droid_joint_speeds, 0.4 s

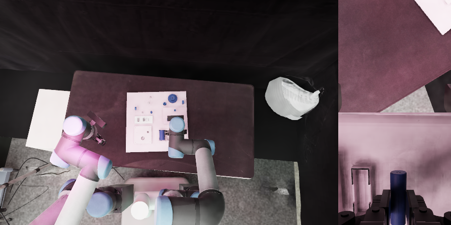R joints -183 -90 137 -137 -90 -5, 374 -137 57, 0 0 -100, 3 -100 0, 13. L joints -203 -118 117 -90 -89 17, 330 260 305, 3 1 -100, -64 -77 -2, 85. Camera 140 -86 1445, 26 -1 -97, -1 -100 1

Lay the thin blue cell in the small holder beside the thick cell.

[0.04, 0.03, 0.01, -0.04, 0.00, 0.04, 1.00, 0.00, 0.00, 0.00, 0.00, 0.00, 0.00, 0.00]
